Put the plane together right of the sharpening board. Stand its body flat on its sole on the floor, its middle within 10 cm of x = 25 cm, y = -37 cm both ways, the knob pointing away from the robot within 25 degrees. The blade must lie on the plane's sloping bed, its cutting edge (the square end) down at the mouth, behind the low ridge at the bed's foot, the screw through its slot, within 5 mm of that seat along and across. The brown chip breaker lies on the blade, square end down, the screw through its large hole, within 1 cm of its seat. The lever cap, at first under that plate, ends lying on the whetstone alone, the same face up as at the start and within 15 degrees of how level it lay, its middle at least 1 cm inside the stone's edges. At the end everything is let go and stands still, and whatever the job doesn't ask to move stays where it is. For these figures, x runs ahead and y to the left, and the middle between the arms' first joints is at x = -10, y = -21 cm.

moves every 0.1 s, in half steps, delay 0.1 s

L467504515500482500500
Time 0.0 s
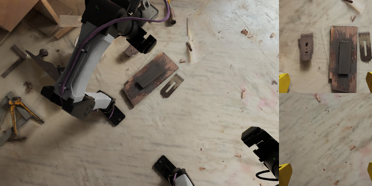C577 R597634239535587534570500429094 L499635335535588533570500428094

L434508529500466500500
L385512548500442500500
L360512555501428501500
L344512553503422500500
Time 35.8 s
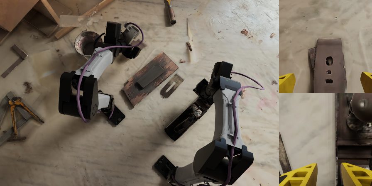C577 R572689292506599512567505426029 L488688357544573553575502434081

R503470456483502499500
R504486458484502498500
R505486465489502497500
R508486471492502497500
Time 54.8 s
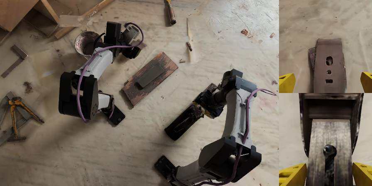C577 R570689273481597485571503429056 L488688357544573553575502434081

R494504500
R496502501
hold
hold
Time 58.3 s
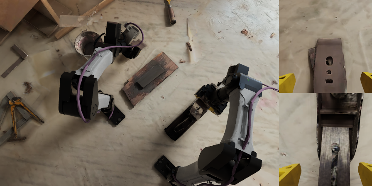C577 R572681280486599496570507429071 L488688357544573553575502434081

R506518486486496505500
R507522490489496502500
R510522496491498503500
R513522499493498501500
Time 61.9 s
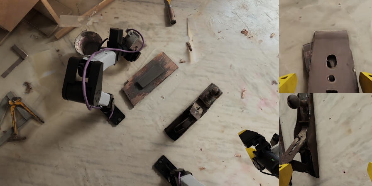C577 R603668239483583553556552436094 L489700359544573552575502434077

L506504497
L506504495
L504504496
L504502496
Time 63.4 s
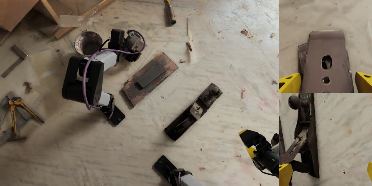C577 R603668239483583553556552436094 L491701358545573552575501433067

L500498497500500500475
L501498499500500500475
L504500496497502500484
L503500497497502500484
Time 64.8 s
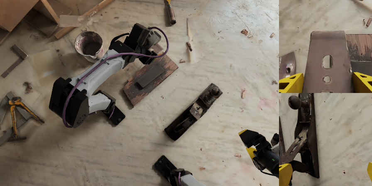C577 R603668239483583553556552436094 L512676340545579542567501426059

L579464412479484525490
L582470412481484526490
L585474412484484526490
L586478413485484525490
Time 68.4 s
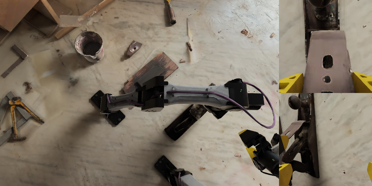C577 R603668239483583553556552436094 L575678276511599508566499425059

L496504507
L491508505
L487512504503498506490
L483516502503498506490
L484510501
L489502500
L492488500503498494490
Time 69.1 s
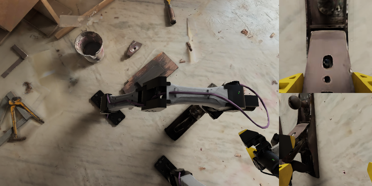C577 R603668239483583553556552436094 L572685276504600508566503425059

L499472501505498490490
L501466501505498490490
L501466504503500492490
L500470506504500493490
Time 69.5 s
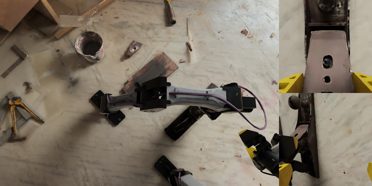C577 R603668239483583553556552436094 L571686276505600508567502426059

L498470507504500493490
L498470507503500494490
L498470507504500496490
L496470507504500496490
L496470507504500496490
L496470507504500496490
L496470507504500496490
L496470507504500496490
L496472507504500496490
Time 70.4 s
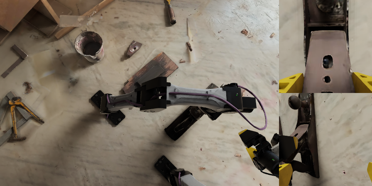C577 R603668239483583553556552436094 L572685276505600508567502426059

L498474507
L500482503
L501490501
L500496503
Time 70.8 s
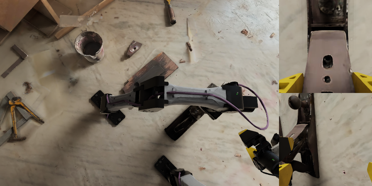C577 R603668239483583553556552436094 L571682276507599509567502426059

L500496503
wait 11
L502502496
L502504493
L502508493
L499512493
L497516491
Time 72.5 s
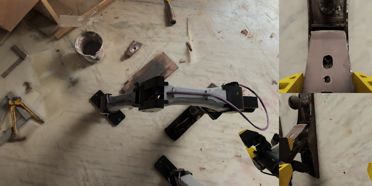C577 R603668239483583553556552436094 L571682276507599510567502426059

L493522490
L495522491
L497518491
L503514494
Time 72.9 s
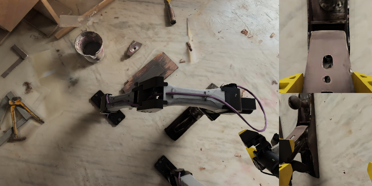C577 R603668239483583553556552436094 L570683275507599510566503425059

L503512497
L500512497
L500512497
L500512497
L500512497
L500512497
L500512497
L500512497
L497512497
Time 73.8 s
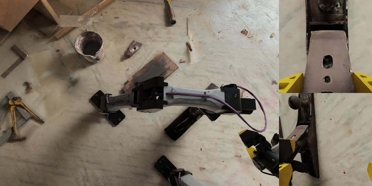C577 R603668239483583553556552436094 L571683275508599510567502425059

L499510499
L499504499
hold
hold
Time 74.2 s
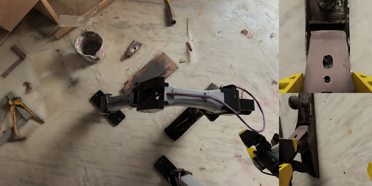C577 R603668239483583553556552436094 L570685275507599510567503426059

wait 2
L497506497
L494512497
L493514496
L493512493
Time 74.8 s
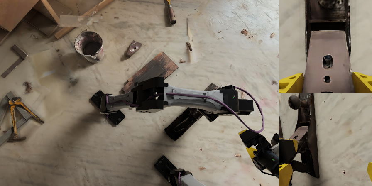C577 R603668239483583553556552436094 L569686274507599510567503426059

L495508491
L493506490
L495504491
L499502496
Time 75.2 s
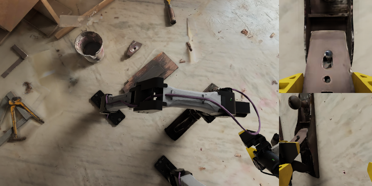C577 R603668239483583553556552436094 L568687273506599510567503425059

hold
hold
hold
hold
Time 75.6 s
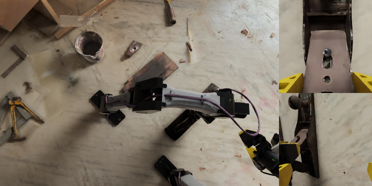C577 R603668239483583553556552436094 L568687272507599510567502426059

hold
L496506498501500499490
L490510495
L490510493
L493508490
L495508491
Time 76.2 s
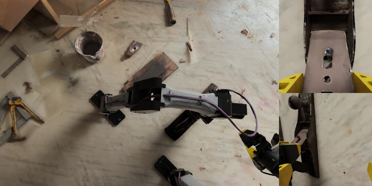C577 R603668239483583553556552436094 L567688272508599511567502426059

L496510493
L497510494500500500490
L499512496
L497510497499500501518
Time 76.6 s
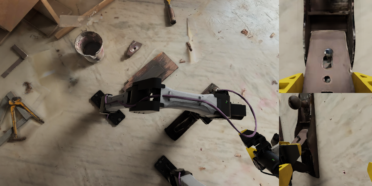C577 R603668239483583553556552436094 L567689272510599512567502426059

L497508497500500503518
L497508497500500503515
L496508496
L497508497
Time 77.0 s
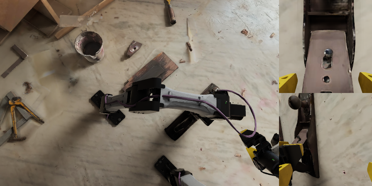C577 R603668239483583553556552436094 L567689272510599512568502426076

L497508497
L510490510
L523472522
L518446551
L502442578501498507500
L440478611504496516500
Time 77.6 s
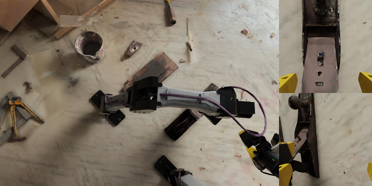C577 R603668239483583553556552436094 L572679275518598512568496427076

L394502627505494517500
L363514626507496516500
L370498625507496502500
L387496623509496495500
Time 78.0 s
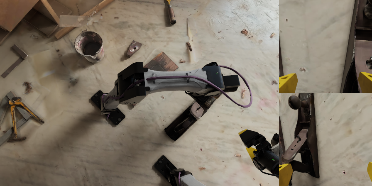C577 R603668239483583553556552436094 L553677294507599515574505433076

L393506623509498495500
L393516623507498496500
L390520623509500497500
L389518621509502497500
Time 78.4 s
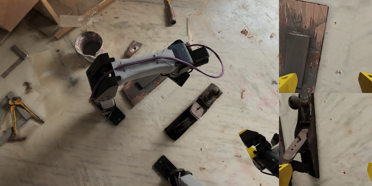C577 R603668239483583553556552436094 L532676314509598519580505440076

L389516621507502496500
L392520621507504496495
L393526620504506496495
L399538614504510496495
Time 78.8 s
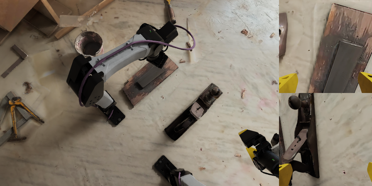C577 R603668239483583553556552436094 L510677335508597525585506448073

L406548613504510496500
L429560597503514494500
L449568586503516494500
L474570566500516494500
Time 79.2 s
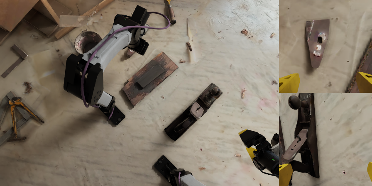C577 R603668239483583553556552436094 L491682352507596529588508453070

L484562550499516496500
L499540534500514494500
L506526521500512494500
L511522512497510494500
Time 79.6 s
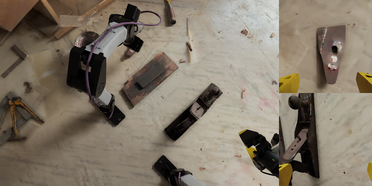C577 R603668239483583553556552436094 L487688358508595530586509450070

L508524506495508494500
L508524503493506496500
L506524503492506497500
L506524503492504497500
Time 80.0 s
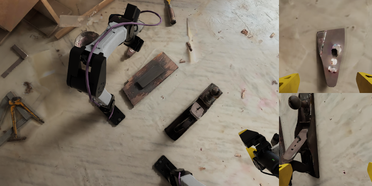C577 R603668239483583553556552436094 L487688359509595531585509449070

L506524503492504497500
L506524503492504497500
L506524503493504496500
L506524503493504496500
L506518503494504497500
L506514503497504497500
L506514503
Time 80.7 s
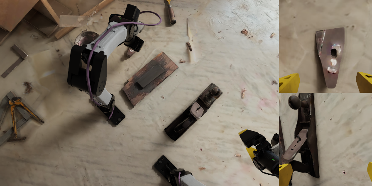C577 R603668239483583553556552436094 L488690359510595529585507449070

L506514503
L504514502496504498500
L504514502496504498500
L503514500
L503510500
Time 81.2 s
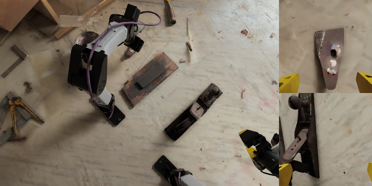C577 R603668239483583553556552436094 L488690359510595529585507448070

L503510500
L503510500
L503510500
L503510500
L501508501
L500506500
hold
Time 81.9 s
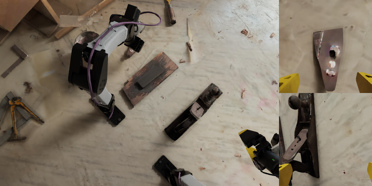C577 R603668239483583553556552436094 L488691359511595528585506447070

hold
hold
L501524504
L503542509
L503552509
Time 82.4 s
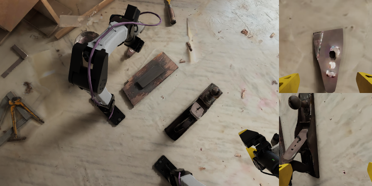C577 R603668239483583553556552436094 L488693360511595528585506447070

L504546510
L504532513
L505524514
L502520511
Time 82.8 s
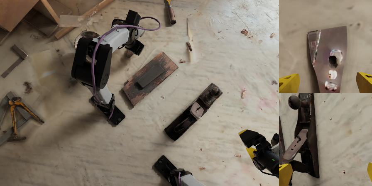C577 R603668239483583553556552436094 L488700360510596526584506447070

L503518509503498500495
L503516506501498499495
L501518504
L500520503
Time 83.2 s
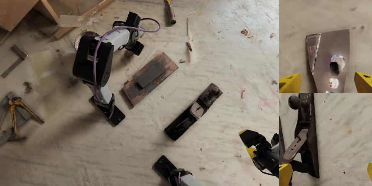C577 R603668239483583553556552436094 L489703361511596527584506447065

L501516501
L500510503
hold
hold
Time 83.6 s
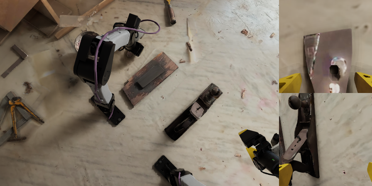C577 R603668239483583553556552436094 L489706361511596527585506447065

hold
hold
hold
L500502497500500500465
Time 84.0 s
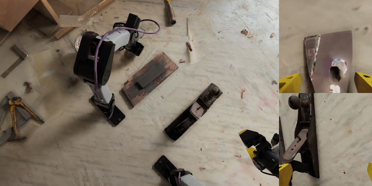C577 R603668239483583553556552436094 L489706361511595528585506447065

L499500499500500500465
L500500500500500500480
L499500499500500500480
L499500499501500501480
L500458500503500500490
L500418503504500499490
L516394476504506499490
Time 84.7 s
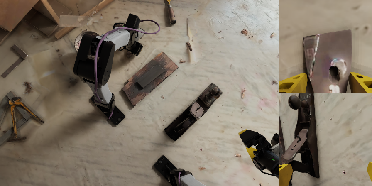C577 R603668239483583553556552436094 L489706360511596526585505447051

L535372456509514497490
L555388418509522497490
L569418383504530499490
L570444368500532500490
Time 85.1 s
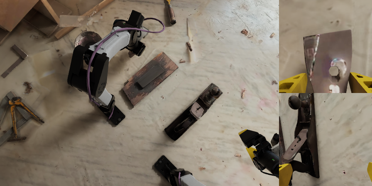C577 R603668239483583553556552436094 L494692353514595527580505440051

L562462362497530503490
L559470376500526503490
L556474393503522500490
L545488419504514499490
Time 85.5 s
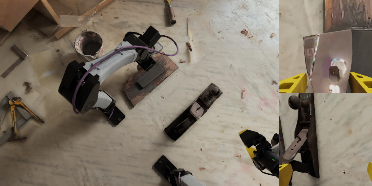C577 R603668239483583553556552436094 L507688331519596521565504424051

L537500440507506499490
L525510463507500499490
L522514477509496497490
L517502495509494495490
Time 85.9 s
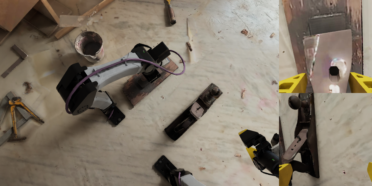C577 R603668239483583553556552436094 L512691319518597517558503418051

L515490508510494493490
L514484512510496493490
L511484512510496496490
L510484510510498496490
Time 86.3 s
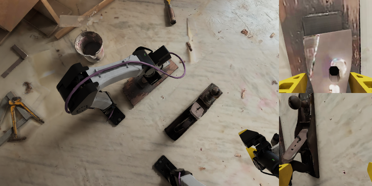C577 R603668239483583553556552436094 L513693318519597518559503419051

L508484509510498496490
L510484507507498496490
L510486507507498496490
L510486507507498496490
L510486507507498496490
L510484507507498496490
L510486507507498496490
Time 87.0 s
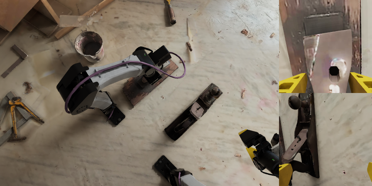C577 R603668239483583553556552436094 L513692318519596519560504420051

L508486506507500496490
L508486506507500496490
L508486506507500496490
L507486507507500496490
L507486507507500496490
L505486506506500497490
L505486506506500497490
L505486506506500497490
L505486506506500497490
L505486506506500497490
L507486504506500497490
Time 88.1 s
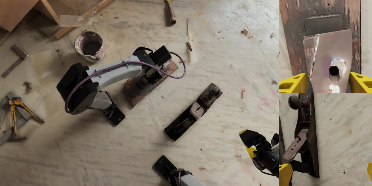C577 R603668239483583553556552436094 L513692318519596519560504420051

L507488504506500497490
L507488504
L505488506
L505488506
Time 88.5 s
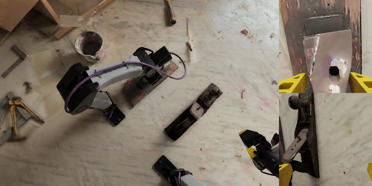C577 R603668239483583553556552436094 L513692318518596520559506420051

L507488504
L508500506500498497490
L508514509500498500490
L508520509
L507526507
L504520504500498500514
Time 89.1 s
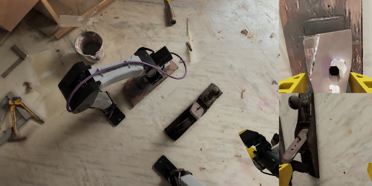C577 R603668239483583553556552436094 L514694319518596520559506420051

L500514503500498500514
L500508503500498500512
L496510498
L493512498
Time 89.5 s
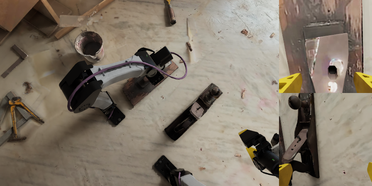C577 R603668239483583553556552436094 L516694320520596522560506420064

L492512497
L490482495496498504500
L490450495496498504500
L476410492496498504500
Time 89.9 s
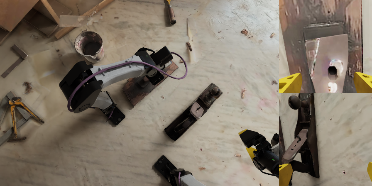C577 R603668239483583553556552436094 L516693320520596522560506420064

L462380489
L436384475494500505500
L415402468493500510500
L413434463488502514500
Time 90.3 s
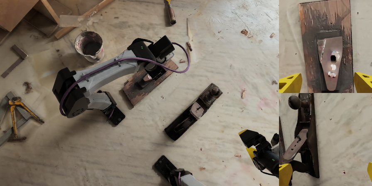C577 R603668239483583553556552436094 L514674321524594525561506421064

L422450464487504515500
L446474472488504514500
L464492476488506511500
L477502481491506508500
